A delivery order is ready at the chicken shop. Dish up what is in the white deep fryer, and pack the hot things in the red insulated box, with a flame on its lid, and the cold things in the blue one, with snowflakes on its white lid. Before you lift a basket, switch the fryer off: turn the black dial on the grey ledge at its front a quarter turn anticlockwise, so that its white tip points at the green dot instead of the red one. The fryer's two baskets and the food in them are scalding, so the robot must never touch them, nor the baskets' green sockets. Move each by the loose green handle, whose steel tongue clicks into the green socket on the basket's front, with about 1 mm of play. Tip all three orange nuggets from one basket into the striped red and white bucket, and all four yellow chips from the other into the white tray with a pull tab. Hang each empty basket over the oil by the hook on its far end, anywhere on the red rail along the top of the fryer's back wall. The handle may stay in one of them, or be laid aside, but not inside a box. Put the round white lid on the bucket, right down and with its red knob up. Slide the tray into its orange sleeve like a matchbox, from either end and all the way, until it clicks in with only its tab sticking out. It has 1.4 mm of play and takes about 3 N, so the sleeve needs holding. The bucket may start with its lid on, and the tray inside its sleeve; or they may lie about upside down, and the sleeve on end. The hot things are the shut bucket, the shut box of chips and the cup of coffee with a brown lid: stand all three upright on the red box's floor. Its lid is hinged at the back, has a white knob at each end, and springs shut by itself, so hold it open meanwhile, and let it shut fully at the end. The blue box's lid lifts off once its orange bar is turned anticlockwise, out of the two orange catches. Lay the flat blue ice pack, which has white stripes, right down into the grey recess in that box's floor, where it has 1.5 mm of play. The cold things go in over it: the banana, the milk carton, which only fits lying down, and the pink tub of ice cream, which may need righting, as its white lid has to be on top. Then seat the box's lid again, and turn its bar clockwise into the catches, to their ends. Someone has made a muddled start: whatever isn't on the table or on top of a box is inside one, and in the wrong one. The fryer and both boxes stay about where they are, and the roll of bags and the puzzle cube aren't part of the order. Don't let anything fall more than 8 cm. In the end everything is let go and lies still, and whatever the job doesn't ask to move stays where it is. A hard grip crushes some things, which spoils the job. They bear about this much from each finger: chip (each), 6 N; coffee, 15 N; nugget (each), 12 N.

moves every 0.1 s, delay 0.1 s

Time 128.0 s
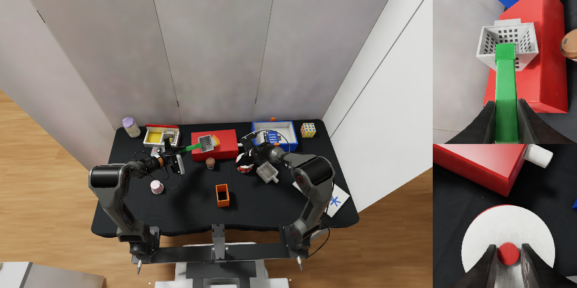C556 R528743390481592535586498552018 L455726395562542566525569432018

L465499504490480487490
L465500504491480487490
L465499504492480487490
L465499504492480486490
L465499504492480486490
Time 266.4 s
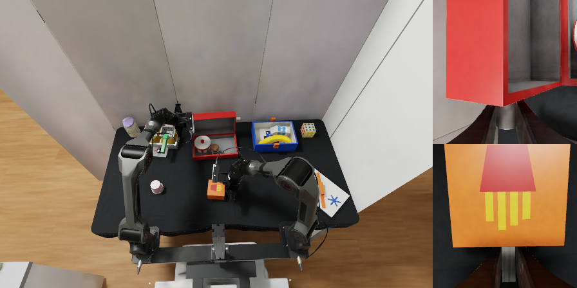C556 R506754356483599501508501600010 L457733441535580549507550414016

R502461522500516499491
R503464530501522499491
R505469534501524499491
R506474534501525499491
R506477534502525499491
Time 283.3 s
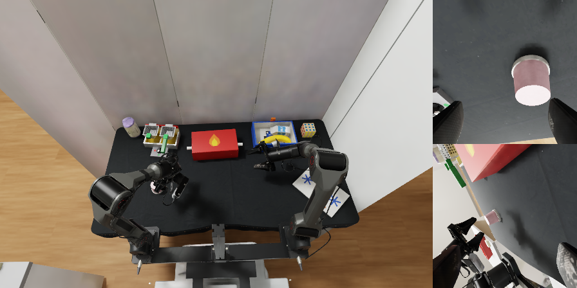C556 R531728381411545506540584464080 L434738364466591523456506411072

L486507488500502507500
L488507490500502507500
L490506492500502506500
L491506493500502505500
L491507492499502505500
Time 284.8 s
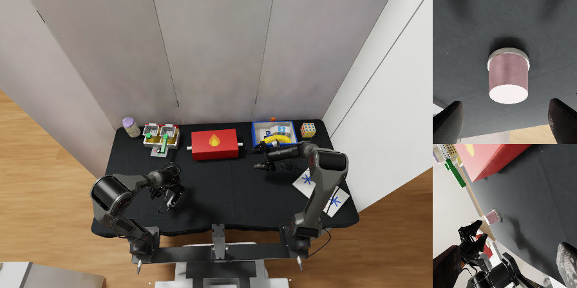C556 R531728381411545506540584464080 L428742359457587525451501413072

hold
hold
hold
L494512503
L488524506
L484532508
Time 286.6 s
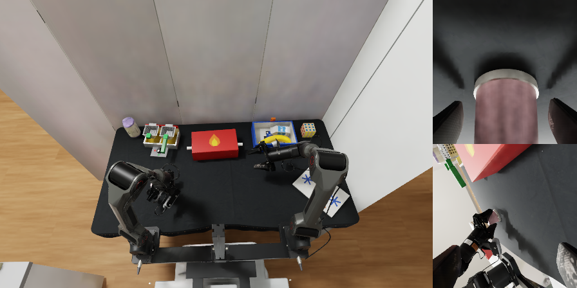C556 R531728381411545506540584464080 L421757362457587525450501413072

L500500500500500501460
L500500500500500501460
L499500500500500501460
L499500500500500501460
L499500500499500501460
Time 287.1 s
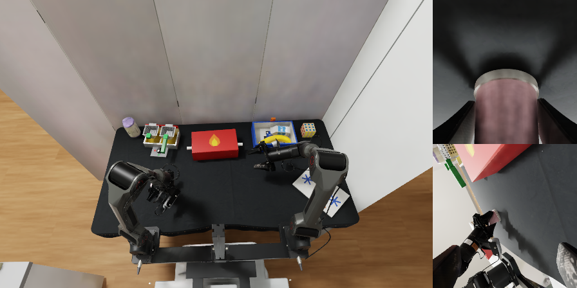C556 R531728381411545506540584464080 L421757363457587525451501413050

L500487500500500500490
L500473501
L511468504504498493490
L522470507507496487490
L531478509510494481490
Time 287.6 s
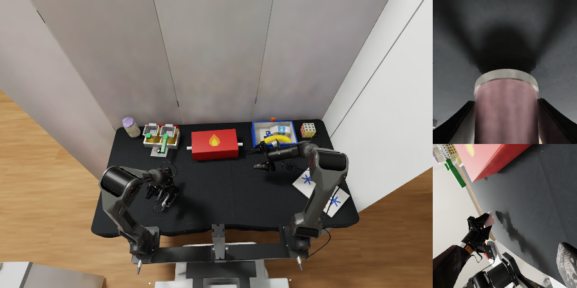C556 R531728381411545506540584464080 L422751363459587526451503413050

L537483511511494478490
L541488512511493476490
L544489514511493475490
L545490514511492474490
L545490514511492474490
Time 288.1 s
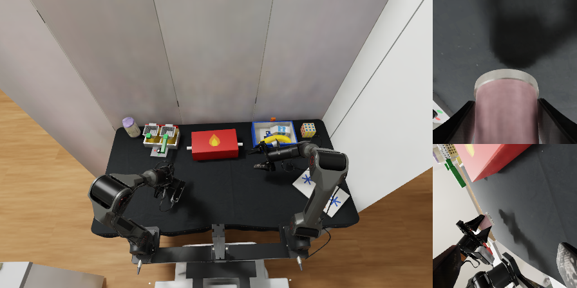C556 R531728381411545506540584464080 L433747366478591534463524410050

L546490514509491473490
L545491513508491473490
L545490512507491473490
L546490512506491472490
L545491511503492473490
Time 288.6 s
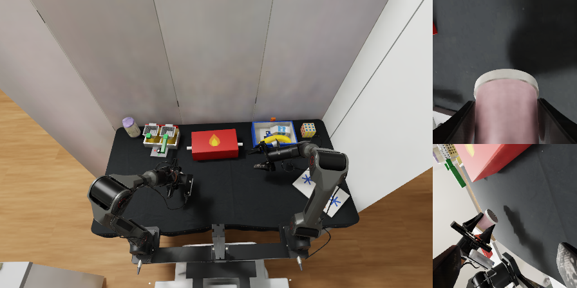C556 R531728381411545506540584464080 L450746370505590543490543410049

L545492510502493473490
L544492510501493474490
L545490511500491473490
L545489511499491472490
L545488511498492472490
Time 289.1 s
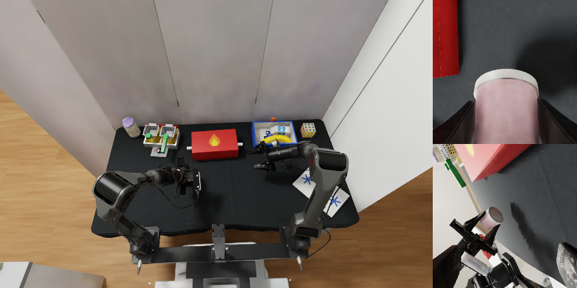C556 R531728381411545506540584464080 L464746373527585544513542410049

L545487510496493472490
L545486510495494473490
L544485509494495473490
L543485508494495473490
L542484508493496473490
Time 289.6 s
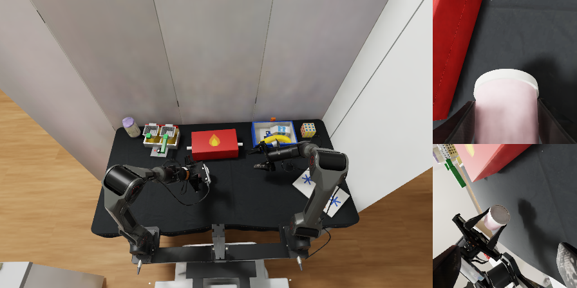C556 R531728381411545506540584464080 L479745375549577541534526410049

L542484508493497473490
L541482509491497473490
L541482507491498474490
L540481507491499474490
L539481506490500474490
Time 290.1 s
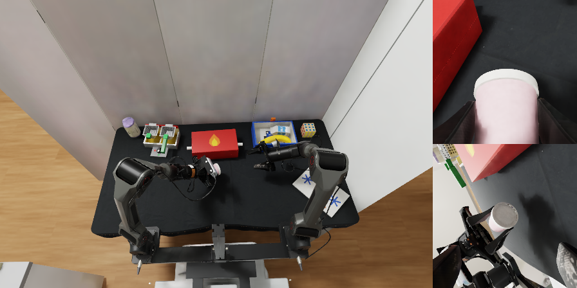C556 R531728381411545506540584464080 L492744377567565535544503410049

L538479505490501474490
L537478505490501474490
L536478504490502475490
L534478504490503476490
L525480504494503481490
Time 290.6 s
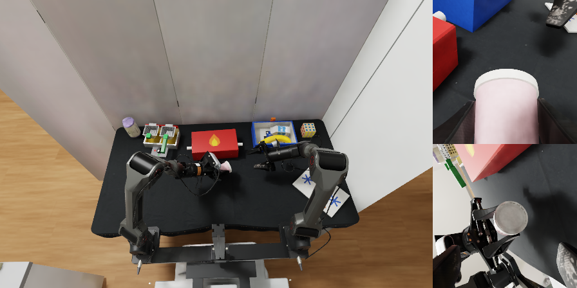C556 R531728381411545506540584464080 L507742379585545526541472413049

L522481503495503483490
L520481502495503484490
L520481502495502485490
L517481502497502486490
L515481502498502488490
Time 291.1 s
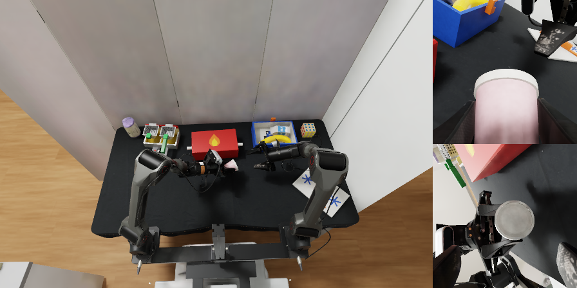C556 R531728381411545506540584464080 L513740379592533521534458416049

L515481501498503488490
L515481501498503488490
L515482500498503488490
L513483500499503490490
L510484499501502492490
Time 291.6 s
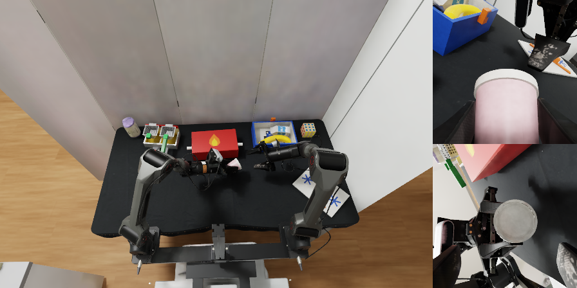C556 R531728381411545506540584464080 L516739380595526518529451418049

L507484500502501494490
L506484500502501495490
L505485500502501495490
L505485501502501495490
L505486501502501495490
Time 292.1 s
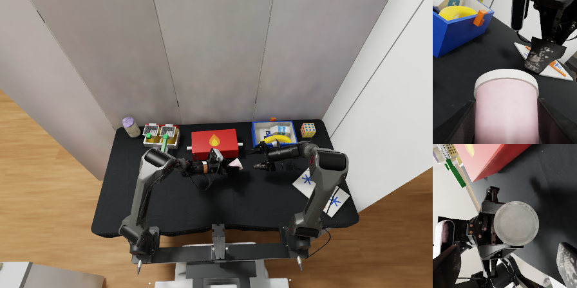C556 R531728381411545506540584464080 L518738380596523517527449418049

L503490501502500497490
L502494501
L501496501
L500497501
L500497501
